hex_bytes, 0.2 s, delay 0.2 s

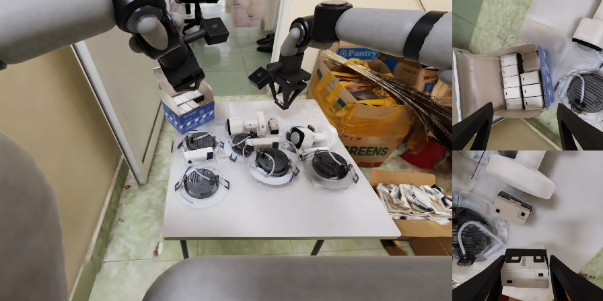R 157 354 538, 0 100 0, -50 0 87, 42. L -86 250 476, 14 80 59, 45 47 -76, 60. Base. Camera 439, 0 72 69, 100 0 0

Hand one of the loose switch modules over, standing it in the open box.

7AD7E97A28057D881AFFF8018057FF800800800525800800800
